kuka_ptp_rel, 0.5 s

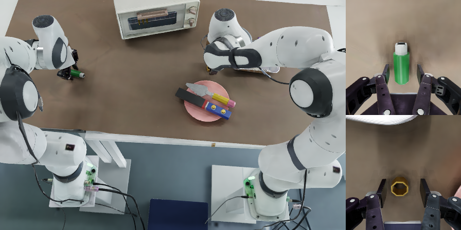R joints -9 13 36 -127 -14 136 124, 480 -151 13, 1 -1 -100, -100 -7 -1, 52. L joints -6 -12 9 -154 4 144 107, 401 468 17, 0 2 -100, -98 22 0, 52. Camera -223 -1 1111, 38 1 -92, 7 -100 2

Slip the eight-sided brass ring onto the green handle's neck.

R: PTP_REL {A1 -0.29, A2 0.25, A3 0.29, A4 0.08, A5 -0.23, A6 0.00, A7 0.14}
R: GRIP(52.1)
L: PTP_REL {A1 0.26, A2 -0.07, A3 -0.20, A4 -0.10, A5 -0.11, A6 0.00, A7 0.13}
L: GRIP(52.3)
